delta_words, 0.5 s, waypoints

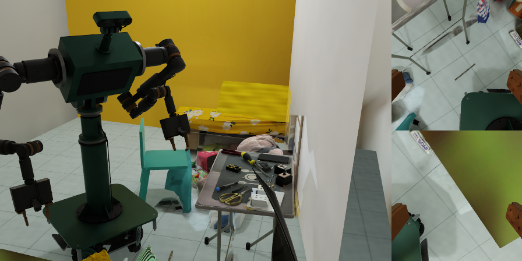R -626 858 1326, 15 97 -20, -79 -1 -62, 72. L -72 720 1749, 25 91 -32, -76 -2 -65, 72. Base. Head 0 39. Camera 843, 0 34 94, 100 0 0

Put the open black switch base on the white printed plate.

R tipaway 0 L right 0 close 1 B504500498
